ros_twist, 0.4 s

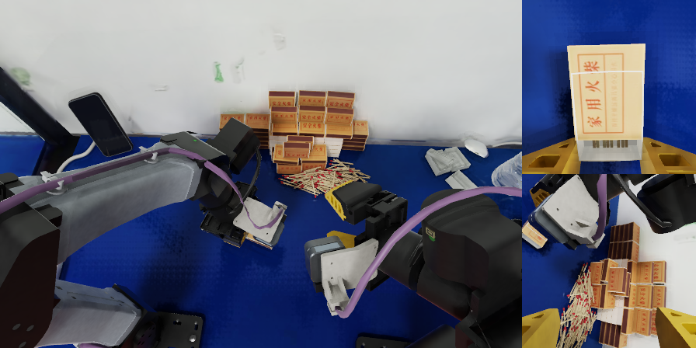R 173 -66 193, 54 65 -53, 60 15 79, 57. L 199 78 24, -8 -26 -96, -95 32 -1, 32. Camera 18 -7 630, 44 10 -89, 11 -99 -6

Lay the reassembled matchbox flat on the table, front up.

right_twist: {linear: {x: -0.003, y: -0.014, z: 0.015}, angular: {x: 0.01, y: 0.08, z: -0.12}}
right_gripper: {position: 0.058}
left_twist: {linear: {x: -0.001, y: -0.001, z: -0.001}, angular: {x: 0.00, y: 0.01, z: 0.00}}
left_gripper: {position: 0.052}
